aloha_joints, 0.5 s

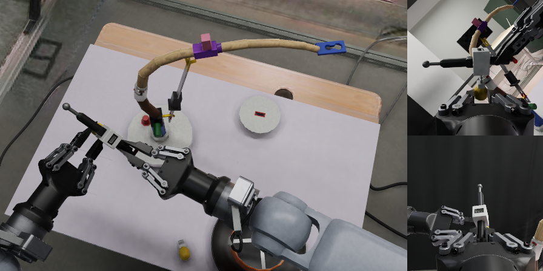R joints -8 60 -61 103 49 11 -6, 365 244 307, 17 98 0, 98 -17 7, 15. L joints 128 -29 -43 -127 2 -7 -38, 386 305 287, 98 -18 -6, -16 -68 -71, 23. Camera 156 30 983, 37 12 -92, 32 -95 0
[2.239, -0.513, -0.744, -2.212, 0.034, -0.120, -0.657, 0.26, -0.146, 1.048, -1.062, 1.804, 0.859, 0.184, -0.100, 0.16]

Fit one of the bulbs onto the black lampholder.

[2.265, -0.518, -0.764, -2.243, 0.038, -0.102, -0.655, 0.00, -0.146, 1.049, -1.062, 1.804, 0.859, 0.185, -0.102, 0.00]
